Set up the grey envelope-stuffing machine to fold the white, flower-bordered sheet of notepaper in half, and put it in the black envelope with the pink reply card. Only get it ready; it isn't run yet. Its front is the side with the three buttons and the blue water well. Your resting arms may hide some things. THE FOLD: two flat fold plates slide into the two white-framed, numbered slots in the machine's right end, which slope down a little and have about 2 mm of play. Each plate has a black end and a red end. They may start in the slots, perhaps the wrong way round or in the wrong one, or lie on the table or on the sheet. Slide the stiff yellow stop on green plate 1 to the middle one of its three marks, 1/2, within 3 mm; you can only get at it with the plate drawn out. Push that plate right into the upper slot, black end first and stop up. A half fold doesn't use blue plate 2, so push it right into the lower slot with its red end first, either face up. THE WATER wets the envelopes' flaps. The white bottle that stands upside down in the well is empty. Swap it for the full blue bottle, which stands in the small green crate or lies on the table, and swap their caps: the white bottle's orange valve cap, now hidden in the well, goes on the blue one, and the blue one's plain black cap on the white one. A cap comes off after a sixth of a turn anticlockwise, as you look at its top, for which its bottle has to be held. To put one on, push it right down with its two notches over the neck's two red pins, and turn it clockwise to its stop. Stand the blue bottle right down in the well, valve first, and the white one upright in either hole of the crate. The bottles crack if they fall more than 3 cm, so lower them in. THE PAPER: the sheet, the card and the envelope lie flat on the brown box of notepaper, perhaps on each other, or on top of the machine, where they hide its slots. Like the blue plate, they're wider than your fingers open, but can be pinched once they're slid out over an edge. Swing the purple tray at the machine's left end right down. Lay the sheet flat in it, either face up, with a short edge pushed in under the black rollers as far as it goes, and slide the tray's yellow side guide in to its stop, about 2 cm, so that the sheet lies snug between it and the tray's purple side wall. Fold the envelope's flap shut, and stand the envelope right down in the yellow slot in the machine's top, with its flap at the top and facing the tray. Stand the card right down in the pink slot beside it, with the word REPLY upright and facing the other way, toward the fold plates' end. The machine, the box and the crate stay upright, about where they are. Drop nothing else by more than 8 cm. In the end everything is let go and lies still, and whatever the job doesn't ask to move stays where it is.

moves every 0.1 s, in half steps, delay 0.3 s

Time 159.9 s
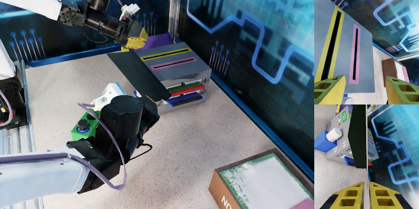C542 R501615372529520594543410506003 L496609441593529480517414452047

R479408495523484443498 L463472423446550487500
R478420494521488457498 L471468447472536488500
R480434493516490468498 L478472467487524489500
R480440493515490474498 L482486476495516494500
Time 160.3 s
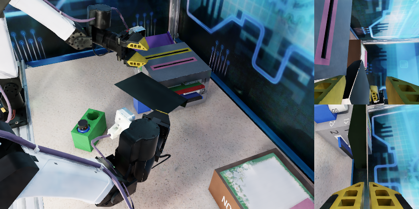C542 R507617372529511595514401507003 L495612429587507450505400495047

R482448493513492478498 L486498481498512497500
R487452492513494483498 L488506484498510501500
R492462493509498488498 L491508487498508501500
R498478494505500494498 L493510490
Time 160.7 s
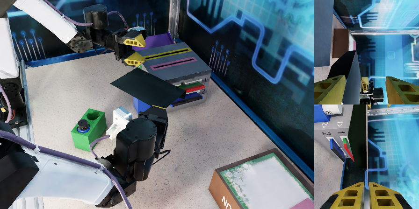C542 R505614372526506596505400504003 L494607426583499445499400500047

R500496497 L496508495
R504506499 L500506497
R504508499
R503508500
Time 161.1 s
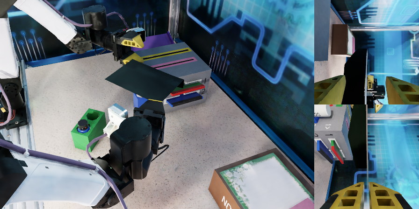C542 R503608371524499597498400499003 L492608425581499442499400501047

R503508500
R503508500
R503508500
R503508500
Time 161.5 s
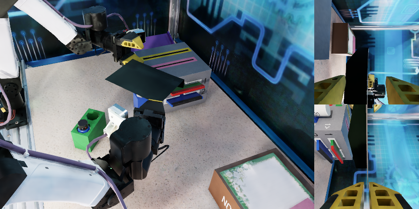C542 R504608371524499597498400499003 L492608424581499441500400501047

R503508500
R503506500
R503506500 L523496491502496499500
R503506500 L545492480503492498500
R503506500 L542488469502492496500
R503504500 L532480472504488495500
L511480477504488495500
L497480480504488495500
L482482476502490496500
